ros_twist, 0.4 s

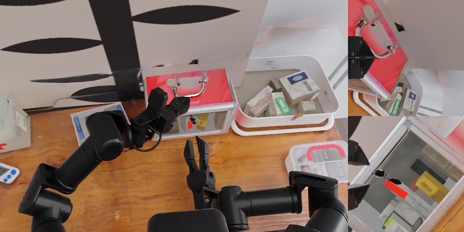R 445 -84 207, 100 4 -2, -4 77 -63, 33. L 547 -61 321, 64 -59 -49, -68 -73 0, 0. Camera 20 16 1231, 46 -3 -89, -9 -100 -1

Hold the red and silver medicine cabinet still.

right_twist: {linear: {x: -0.013, y: -0.003, z: 0.001}, angular: {x: 0.00, y: 0.00, z: 0.00}}
right_gripper: {position: 0.034}
left_twist: {linear: {x: -0.002, y: 0.001, z: -0.005}, angular: {x: 0.01, y: 0.01, z: 0.00}}
left_gripper: {position: 0.000}
